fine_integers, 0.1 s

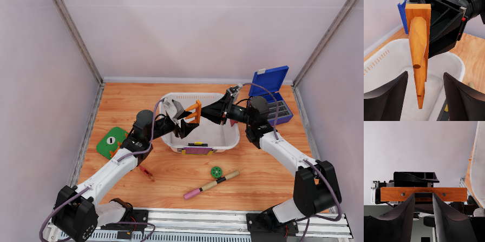R 346 -14 309, 34 94 0, 1 0 -100, 25. L 319 30 296, 48 -88 -3, -88 -48 1, 52. Camera -89 48 970, 51 3 -86, 3 -100 -1
34577,-1425,30870,-15506,2651,-2784,2523,31881,2977,29623,15974,-9292,15418,5195

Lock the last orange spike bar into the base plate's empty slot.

34667,-1383,30713,-15535,2685,-2749,0,32912,2138,31882,15565,-9113,16035,5232
